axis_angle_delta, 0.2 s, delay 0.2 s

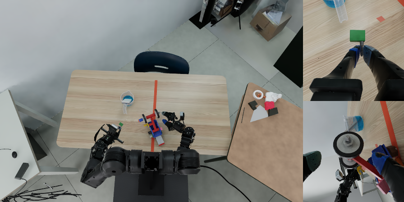R 292 -69 129, 58 77 -26, -28 -10 -95, 82. L 223 219 82, 70 -42 -59, -53 -85 -3, 4. Camera -41 -6 1324, 35 1 -94, 2 -100 -1

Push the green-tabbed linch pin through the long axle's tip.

right position: 0.0 0.0 0.0; rotation: -0.55 -0.69 0.48 0.1; gripper: 8.3
left position: -1.0 -5.2 3.5; rotation: -0.06 -0.38 -0.92 17.9; gripper: 0.0
